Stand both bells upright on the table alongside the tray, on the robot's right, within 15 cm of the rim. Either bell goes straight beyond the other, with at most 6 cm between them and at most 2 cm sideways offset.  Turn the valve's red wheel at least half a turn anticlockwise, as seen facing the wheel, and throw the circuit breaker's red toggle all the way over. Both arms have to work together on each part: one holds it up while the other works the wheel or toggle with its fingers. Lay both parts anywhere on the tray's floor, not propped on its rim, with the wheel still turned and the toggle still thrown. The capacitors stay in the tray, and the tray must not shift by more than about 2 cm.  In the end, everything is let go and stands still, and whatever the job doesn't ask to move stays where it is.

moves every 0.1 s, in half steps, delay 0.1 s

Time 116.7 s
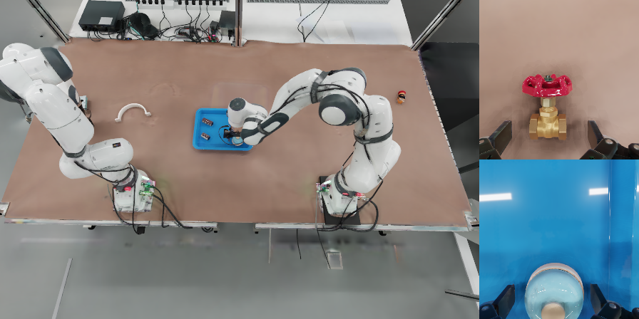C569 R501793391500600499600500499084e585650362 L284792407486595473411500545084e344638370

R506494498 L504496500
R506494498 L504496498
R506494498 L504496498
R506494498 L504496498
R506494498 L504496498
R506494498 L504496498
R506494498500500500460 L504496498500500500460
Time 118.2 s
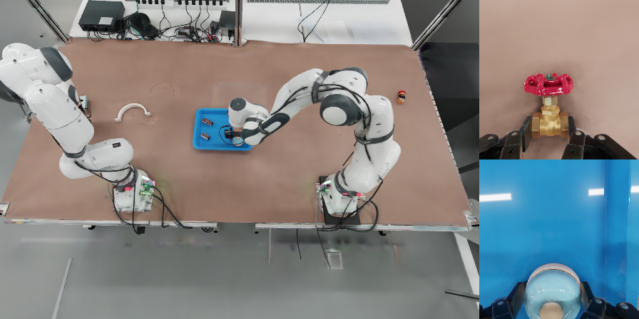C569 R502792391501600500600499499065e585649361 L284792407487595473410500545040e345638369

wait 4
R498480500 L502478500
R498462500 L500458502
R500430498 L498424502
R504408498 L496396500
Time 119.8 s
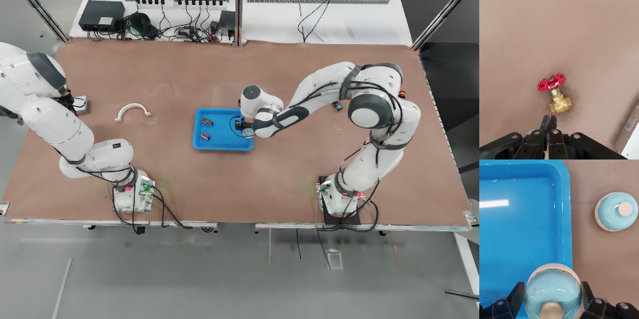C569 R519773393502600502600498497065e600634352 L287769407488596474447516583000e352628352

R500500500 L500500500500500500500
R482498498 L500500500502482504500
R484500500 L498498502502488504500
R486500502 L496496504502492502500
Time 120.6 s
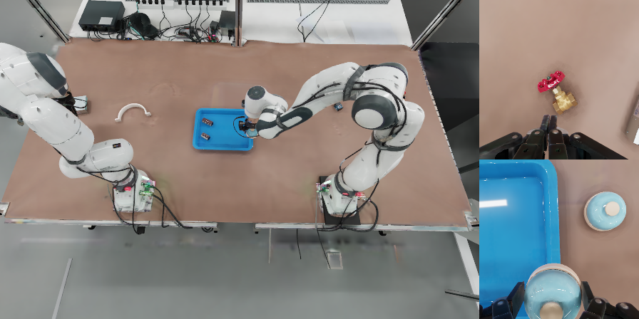C569 R521773393502600502600498497065e602633350 L288769406489596474448517584000e352628352

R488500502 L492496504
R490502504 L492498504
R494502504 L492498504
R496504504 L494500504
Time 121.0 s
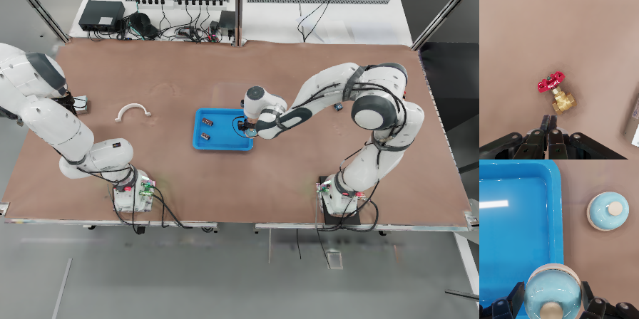C569 R519773393501600503600499497065e602633350 L287769406489596474447516583000e352628351

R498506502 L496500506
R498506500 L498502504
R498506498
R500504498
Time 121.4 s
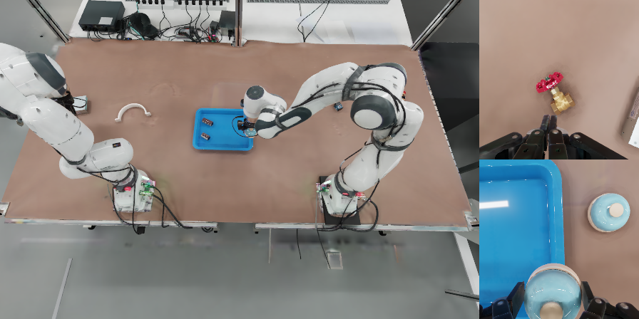C569 R519773393501600503600499497065e601634351 L287768407489596475447516583000e352628351

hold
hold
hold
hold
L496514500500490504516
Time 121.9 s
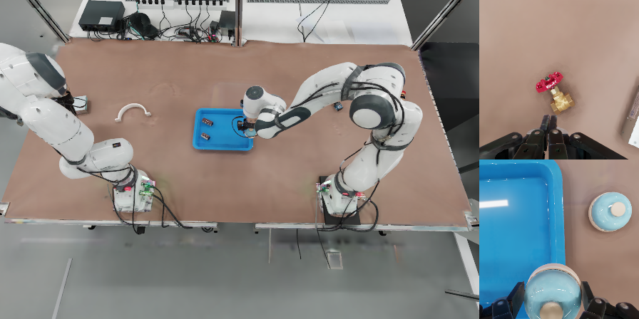C569 R519774393501600502600499497065e601634351 L287768407489596475447516583000e352628351

L494524502500478508516
R520494496496498500490 L492534504502468512532
R538492491494496500490 L490540506502466514520
R568492493494494502490 L488542506504464514532
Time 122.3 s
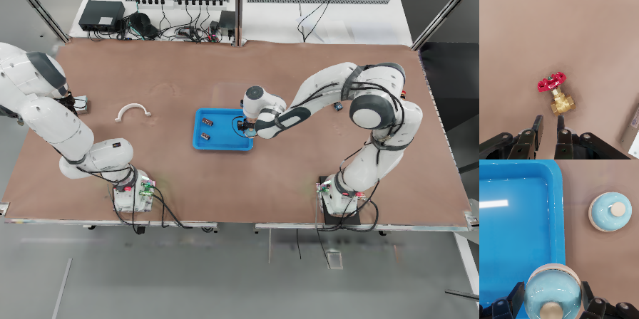C569 R519774393501600502600499497065e601634351 L287771406489596474437514576022e351629353

R596492495494494502490 L488540508502466514521
R588490495 L488528506502476512516
R592496495 L488526506502476512521
R594504493 L488526508504474512516
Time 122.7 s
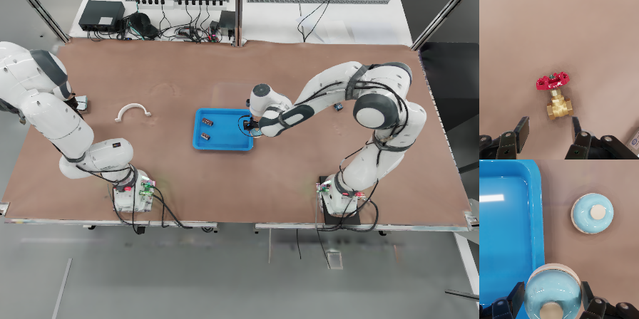C569 R528775394503600499600497498065e604632350 L286776407488596473424509565050e349631358

R580506491 L490520506502478512515
R574524491 L488524504502478512516
R564538493 L488528504502478512513
R548548495 L486534502502480512519
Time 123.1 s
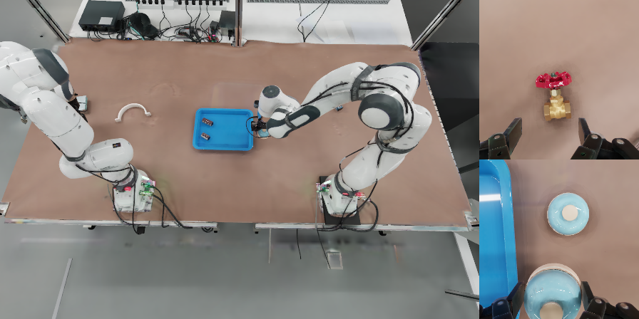C569 R538779394502600498600498498065e607631349 L286780407488595472415504553076e348633361

R536556497 L486536498502484510507
R522544500 L488528498502490508506
R512544498 L488526498502496506500
R508542498 L490524496
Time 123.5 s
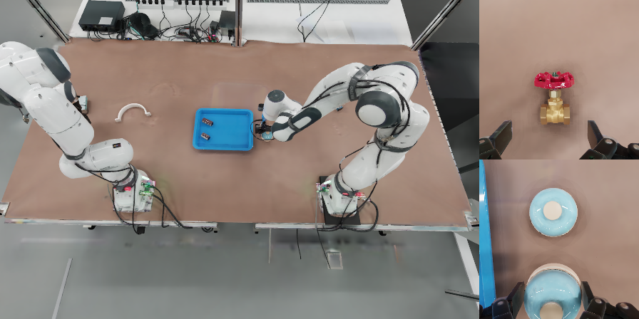C569 R542785394502600498600498499065e606632352 L285785406487595472412502547084e347635364

R504532498 L492518498
R504530498 L492520496
R502526498 L492522494
R500522498 L492522494
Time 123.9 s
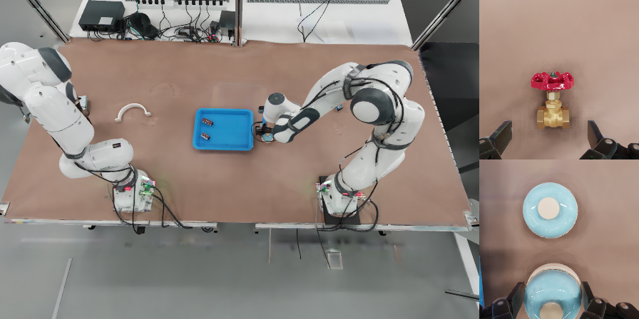C569 R543789394502600498600498500065e604634355 L284788406487595472412501547084e346636367

R498516498 L492516494
R498514498 L494516494
R498514500 L492516494
R498516502 L492516494
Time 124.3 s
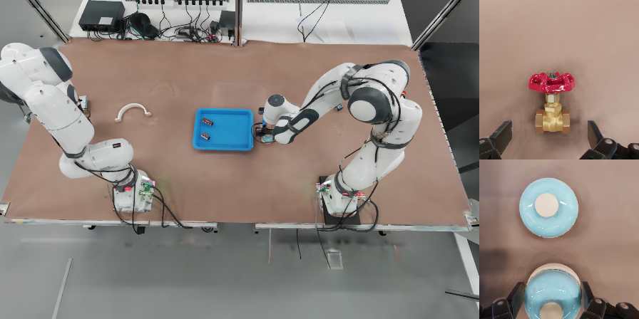C569 R543791393502600498600498500065e603635356 L284790405486595472412501547084e345637368

R498516502 L492516494
R498512500 L494512496
R496510500 L494508496
R496506502 L494504498
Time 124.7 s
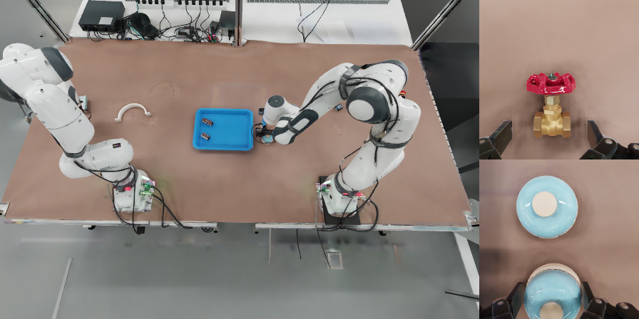C569 R543792393502600498600498500065e603636357 L284792405486595472412501547084e345638369

R496504502 L494500498
R496504502 L494500498
R498504500 L494500498
R500504500 L496500498
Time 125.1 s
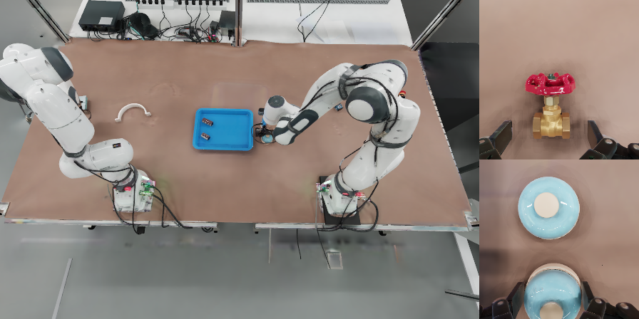C569 R543792394501600499600499500065e602636357 L283792405486595473412500547084e345638370

hold
hold
L506502500
L506502500
